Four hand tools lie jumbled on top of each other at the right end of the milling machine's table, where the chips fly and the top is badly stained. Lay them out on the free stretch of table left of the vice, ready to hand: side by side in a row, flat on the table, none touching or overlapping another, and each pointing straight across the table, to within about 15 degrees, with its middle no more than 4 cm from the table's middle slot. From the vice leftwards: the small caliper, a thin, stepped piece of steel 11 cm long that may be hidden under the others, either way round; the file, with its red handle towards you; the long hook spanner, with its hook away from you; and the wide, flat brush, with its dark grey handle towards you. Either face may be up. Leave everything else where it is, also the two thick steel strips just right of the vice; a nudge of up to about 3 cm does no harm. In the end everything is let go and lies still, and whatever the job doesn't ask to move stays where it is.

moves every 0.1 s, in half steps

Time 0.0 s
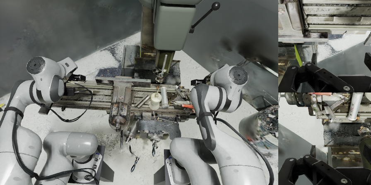C556 R591675383504586551400502506087e567637233 L410679390503588548400501505087e414638240

R500518512496496499460
R498538526492492499460
R496572552484486498463
R496590566482482497473
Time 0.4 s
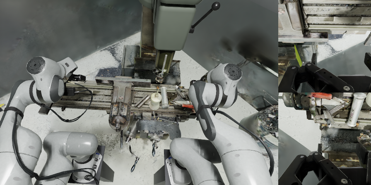C556 R590686389502590544400503498060e570629242 L410679390503588548400501505087e414638240

R499602575478480497483
R499602577478478497492
R497602576476478497500
R497602578478480497500
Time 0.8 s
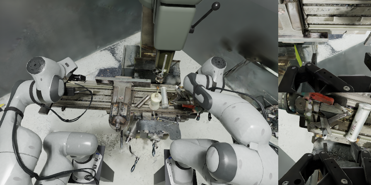C556 R589708403499596528402504482047e575613272 L410679390503588548400501505087e414638240

R499602579478480497500
R497602578478478497500
R497602578478478497500
R497602578478480497500
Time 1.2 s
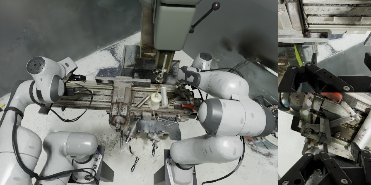C556 R589730418499599512406503466047e575611306 L410679390503588548400501505087e414638240

R498604570480482497500
R499604564480482497500
R498592542488488500500
R498580526494494501500
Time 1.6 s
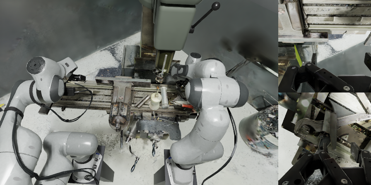C556 R588751429500600500410500456047e572618332 L410679390503588548400501505087e414638240

R499556506
R500542502
R497518504
R500506502
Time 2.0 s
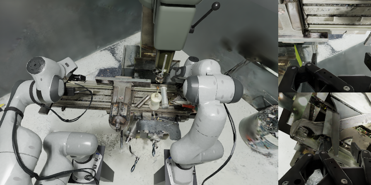C556 R588759429500600500410500456047e572621338 L410679390503588548400501505087e414638240

hold
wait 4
R499510504495496509500
R501522508489494517500
R504536513491494517500
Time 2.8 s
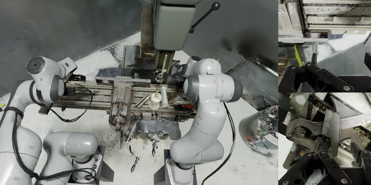C556 R589761430493600496412492453047e573623340 L410679390503588548400501505087e414638240

R501542510494496511500
R492532501
R496518501
R500510502
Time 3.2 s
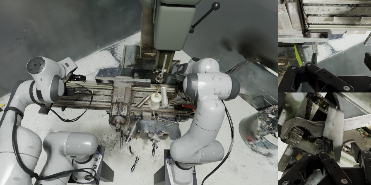C556 R588767431489599494413487453047e574627345 L410679390503588548400501505087e414638240

R500512500
R500514500
R500512500
R500508502502500498460
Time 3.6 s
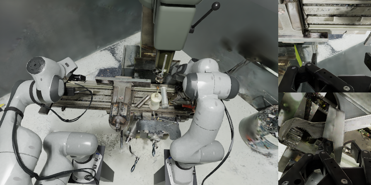C556 R588768431489599494413487453046e574627346 L410679390503588548400501505087e414638240

R502504500502500498460
R500502500500500500460
R500502500500500500465
R500500500500500500475
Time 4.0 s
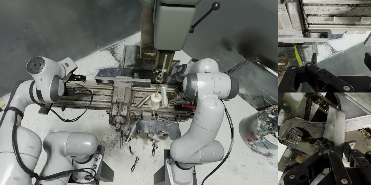C556 R588769431489599494413488452020e574627346 L410679390503588548400501505087e414638240

R502502500500500500480
R502502500500500500480
R500484500500500500480
R500466500
R498442500
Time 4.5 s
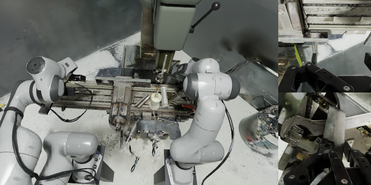C556 R588765431489599495413488452020e574626344 L410679390503588548400501505087e414638240

R501434496
R501450494
R501466494
R503486496
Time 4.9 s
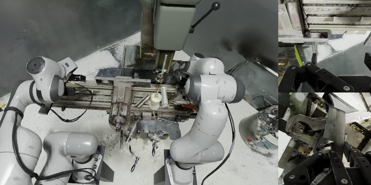C556 R588755431489599495413488452020e574622339 L410679390503588548400501505087e414638240

R502494498
hold
hold
hold
hold
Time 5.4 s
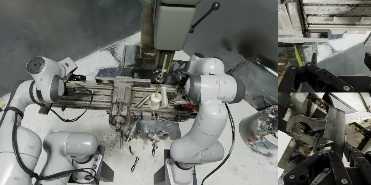C556 R588755431489599494413488452020e574622338 L410679390503588548400501505087e414638240

hold
hold
R489490480 L483508508496500499500
R478480458 L463518517492500501500
R461460422500504498490 L439528527488500502500
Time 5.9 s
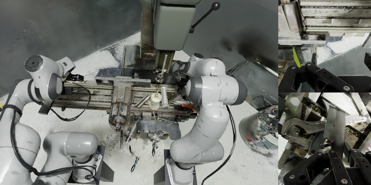C556 R585752425489599493413487453020e574619332 L405682392503589545400501505087e413634244

R452450400502506498490 L432530535488500502500
R444446385502506498490 L428532536486500500500
R444446385502506498490 L426532536486502500500
R442446388 L428532536486502502500
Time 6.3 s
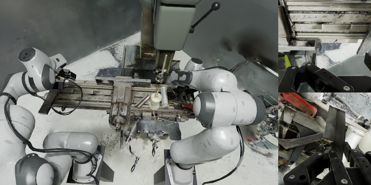C556 R573741403490599495411489457020e573611307 L390689399503594535400501505087e412623258

R438446388501504496490 L430532534486500502500
R426446398501508496490 L430532534486500502500
R415448407501508496490 L428530536486502502500
R395452432500508498490 L428532536486502500500
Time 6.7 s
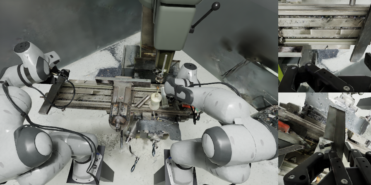C556 R557730383492600495408491461020e574610281 L376696405501597525400500505087e409614275

R384456449500510498490 L430532534486500500500
R373464481503512496490 L430532534486500500500
R368470501501512496490 L430530534486500502500
R367478527500512498490 L435530533486502500500
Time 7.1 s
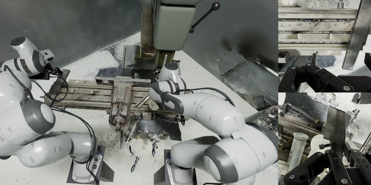C556 R531723379494600497405494468020e572611277 L361703412500599515400500505087e408610294

R371486542498512498490 L439528531486502500500
R373488552500512498490 L450522527490500499500
R371490554501512496490 L458518522492500501500
R373496556503512496490 L480508511
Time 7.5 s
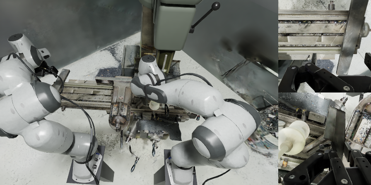C556 R504720389496600498403495477020e565610295 L351707417500600508400499505087e408610309

R374502556501510496490 L495502503
R376512557501510496490 L504496499
R376518557501512496490
R377532555501510496490
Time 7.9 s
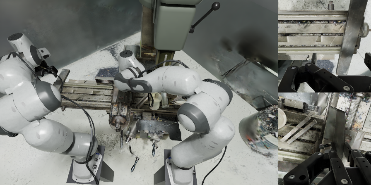C556 R479723400498600499401498485020e555615318 L351707417500600508400500505087e408610310

R379538555501510496490
R384548558501510496490
R386552558500508498490
R391562557500508498490
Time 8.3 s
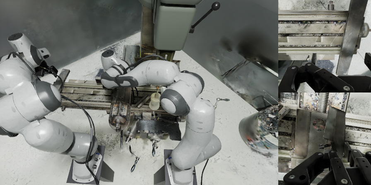C556 R455734411500600499400499491020e542629338 L351707417500600508400500505087e408610310

R393566555500508498490
R393570555503508496490
R393568555503508496490
R402574550500508498490
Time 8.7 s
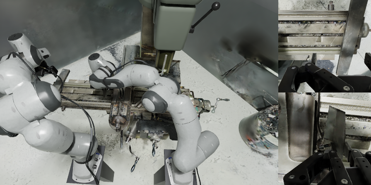C556 R434750421502600501400502497020e526652349 L351707417500600508400500505087e408610310

R414572546500506498490
R451548533
R478548515
R493560503
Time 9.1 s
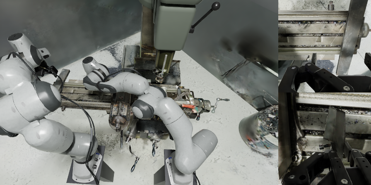C556 R425762426503600501400503499020e515673351 L351707417500600508400500505087e408610310

R499570504
R495562503
R495526503
R498512502
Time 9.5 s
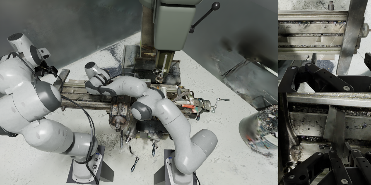C556 R425772426503600501400503499020e514679352 L351707417500600508400500505087e408610310

R498512502
R498512502
R498510502
R498508502
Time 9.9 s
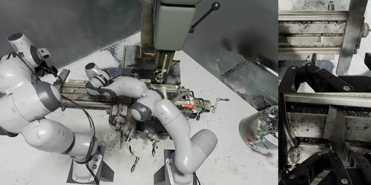C556 R425775426503600501400503499020e514681352 L351707417500600508400500505087e408610310

R498506502
hold
R498500502500502502519
R498498502500502502519
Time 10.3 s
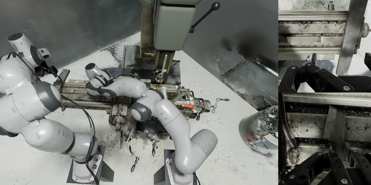C556 R425775426503600501400503500023e514681352 L351707417500600508400500505087e408610310

R498498502498500502519
R500500500498500502512
hold
hold
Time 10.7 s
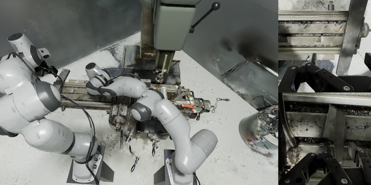C556 R425775427502600501400502500039e514682352 L351707417500600508400500505087e408610310

hold
hold
hold
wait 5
R500476498
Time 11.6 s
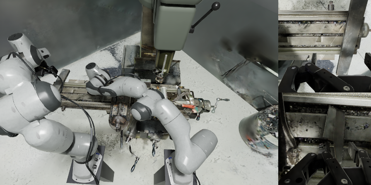C556 R425775426502600501400502500039e515679352 L351707417500600508400500505087e408610310

R500452498
R513412480
R524394463500502498500
R545400430500504498500
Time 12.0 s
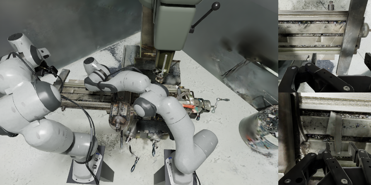C556 R427756421503600501400503501039e519662349 L351707417500600508400500505087e408610310

R554418411500506500500
R563436400500506502500
R565432402500506502500
R572432407500508500500
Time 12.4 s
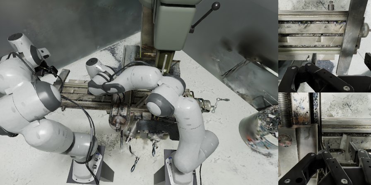C556 R440741402503600500400503506039e532635338 L351707417500600508400500505087e408610310

R578438412500510500500
R594450423500512500506
R607456433498514500506
R619472449498514500500
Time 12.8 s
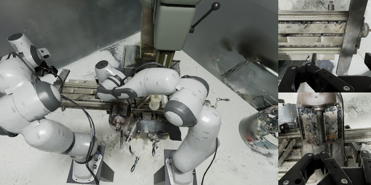C556 R460730387504600499401504515045e546618322 L351707417500600508400500505087e408610310

R623482461500516502500
R629496476500516502500
R632502483500516500500
R631504489500516500500
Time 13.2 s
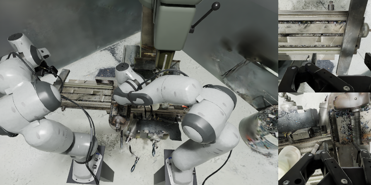C556 R487729381505600498404505527045e559611305 L351707417500600508400500505087e408610310

R629504491500518500500
R631504491500518500500
R630504493500516500500
R630504493500516500500
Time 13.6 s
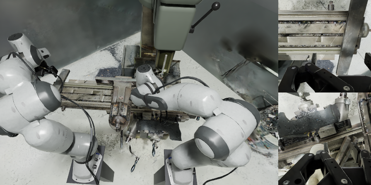C556 R515730379505600497409506540045e568609292 L351707417500600508400500505087e408610310

R631504491500516500500
R628504493500516500500
R630504493500516500500
R633508503500518500500
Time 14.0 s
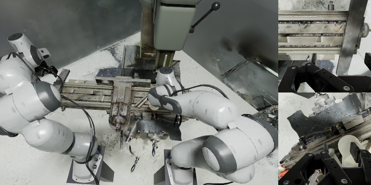C556 R542732377505600496415506552045e573610281 L351707417500600508400500505087e408610310

R632510511498518498500
R626518539498518498500
R617522558500518498500
R601532586500516498500
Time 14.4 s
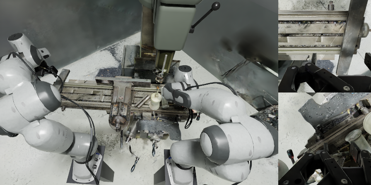C556 R568736385505600494423508564045e573610287 L351707417500600508400500505087e408610310

R589536598498516498500
R570538613498516498500
R565540621498514498500
R555540619500512498500
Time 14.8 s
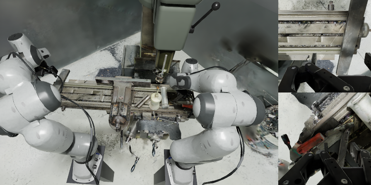C556 R583744406506600493431509572045e573611313 L351707417500600508400500505087e408610310

R554540617498514498500
R542552585500510498500
R530564557498506498500
R513558522
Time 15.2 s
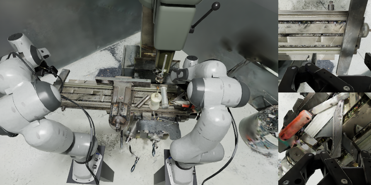C556 R590756421507599491436511576045e574618332 L351707417500600508400500505087e408610310

R506542511
R501516504
R501504504
R501498506
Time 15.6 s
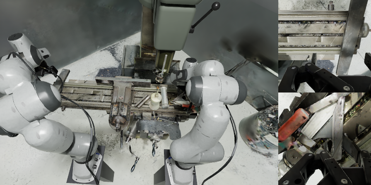C556 R591760421507599492437511577045e574620336 L351707417500600508400500505087e408610310

R501498504
hold
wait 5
R498516500498500498500
R496532497495500495500
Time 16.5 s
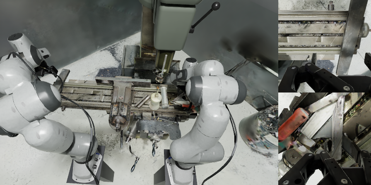C556 R591761421507599491437512576045e574621337 L351707417500600508400500505087e408610310

R498540498495500495500
R502536502
R506522501
R502518498
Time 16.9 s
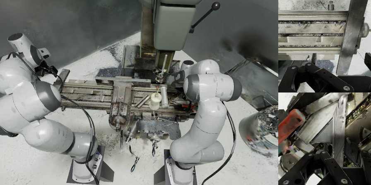C556 R591768421509599489437514576045e573624342 L351707417500600508400500505087e408610310

R500512498
R502512498
R502510500
R502510500
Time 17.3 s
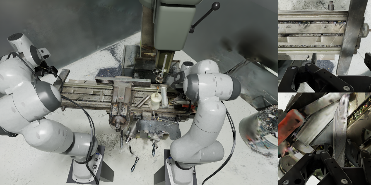C556 R591770421509599489437514576045e574625343 L351707417500600508400500505087e408610310

R500506500500498500460
R500502500500498500460
R500500500502500500460
R500500500502500498468
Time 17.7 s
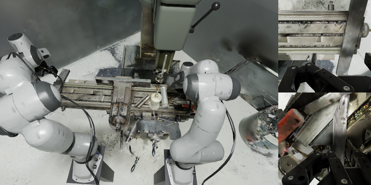C556 R591771421509599489436514576025e574625343 L351707417500600508400500505087e408610310

R500500500500500500475
R500500498500500500475
R500482500500500500475
R500464500
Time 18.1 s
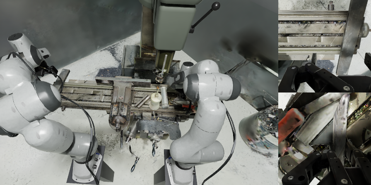C556 R591769421509599489436514576025e574624342 L351707417500600508400500505087e408610310

R500442500
R500436498
R500450498
R500464498
